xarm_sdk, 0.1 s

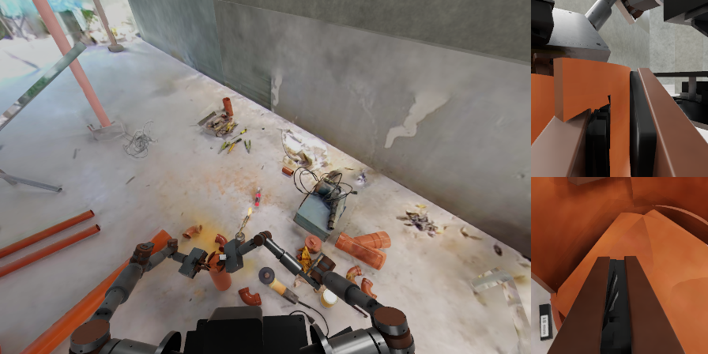R 397 172 351, -12 75 -65, 99 17 2, 0. L 373 232 368, -41 -85 34, -91 42 -3, 6. Camera -47 -55 1486, 69 -2 -73, -4 -100 0
right.set_servo_cartesian([397.0, 172.0, 350.6, 178.7, -49.6, 100.9])
right.set_gripper_position(0)
left.set_servo_cartesian([372.7, 232.5, 367.9, -4.3, -70.1, 68.9])
left.set_gripper_position(75)

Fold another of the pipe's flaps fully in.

right.set_servo_cartesian([397.0, 171.2, 349.2, 179.5, -48.8, 100.0])
left.set_servo_cartesian([372.5, 232.3, 366.4, -6.2, -70.1, 71.2])
left.set_gripper_position(226)
